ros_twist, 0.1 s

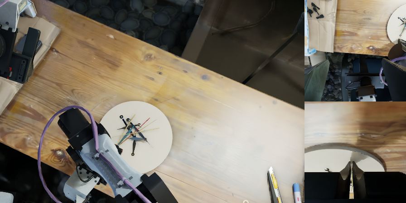R 225 75 23, 0 -1 -100, 15 99 -1, 2. L 271 279 327, 49 2 -87, 2 -100 -1, 87. Camera 20 -113 1111, 33 12 -94, 35 -94 0

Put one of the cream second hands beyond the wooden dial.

right_twist: {linear: {x: -0.011, y: -0.055, z: 0.055}, angular: {x: 0.12, y: -0.02, z: -0.59}}
right_gripper: {position: 0.001}
left_twist: {linear: {x: 0.000, y: 0.000, z: 0.000}, angular: {x: 0.00, y: 0.00, z: 0.00}}
left_gripper: {position: 0.087}
